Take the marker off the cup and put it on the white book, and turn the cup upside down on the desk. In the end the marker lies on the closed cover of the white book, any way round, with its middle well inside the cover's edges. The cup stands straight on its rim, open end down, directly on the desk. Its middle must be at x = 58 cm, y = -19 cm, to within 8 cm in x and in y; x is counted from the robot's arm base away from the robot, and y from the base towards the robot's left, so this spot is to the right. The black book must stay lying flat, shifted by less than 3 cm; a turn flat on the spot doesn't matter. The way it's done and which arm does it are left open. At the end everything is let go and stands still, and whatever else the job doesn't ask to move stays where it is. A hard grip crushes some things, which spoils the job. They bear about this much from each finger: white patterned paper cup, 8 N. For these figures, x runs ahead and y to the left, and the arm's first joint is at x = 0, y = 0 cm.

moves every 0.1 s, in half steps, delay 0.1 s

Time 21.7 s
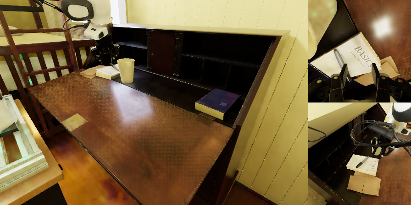C528 R440554459491591540408507462049e384419373

R499474343558526508508
R510472351566528510508
R535480402575530510517
R557490448581534508511
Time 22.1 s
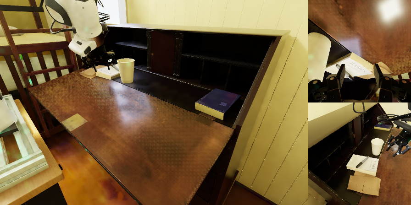C528 R441555434493578562403509479059e378417365

R583508493581534508521
R606530518577536509513
R620546533566532510517
R630556539558528508507
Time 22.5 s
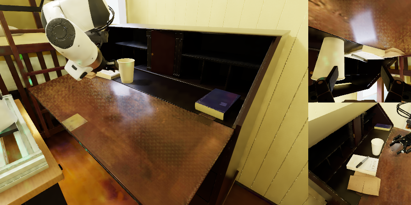C528 R449556429503549587400505501082e391419363

R621554539544520503507
R611548538533516500500
R591532533524510498500
R573514527517508496500
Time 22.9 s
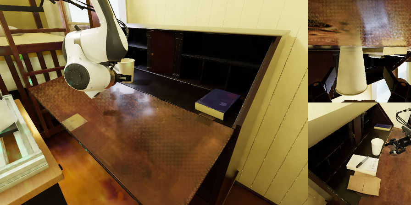C528 R462564433511531594401499512089e414430367

R555498521513506495500
R541486514511504493500
R532482512511504493500
R527480510509504494500
